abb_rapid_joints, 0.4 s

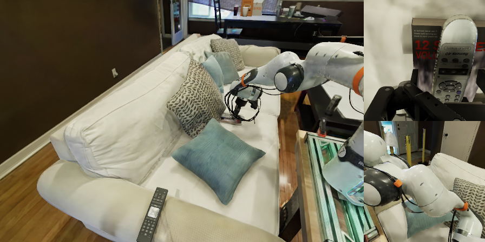R joints -52 93 -6 -46 31 145 -78, 437 -602 53, 24 0 -97, -2 100 -1, 76. Camera 351 552 844, 31 -73 -60, -92 -38 -1
MoveAbsJ [-52.5,92.9,-6.5,-46.3,31.1,144.7,-77.9], vmax, fine, tool0;
g_MoveTo 75.5;

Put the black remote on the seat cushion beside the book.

MoveAbsJ [-52.3,88.8,-5.8,-51.9,31.8,145.4,-79.3], vmax, fine, tool0;
g_MoveTo 75.3;
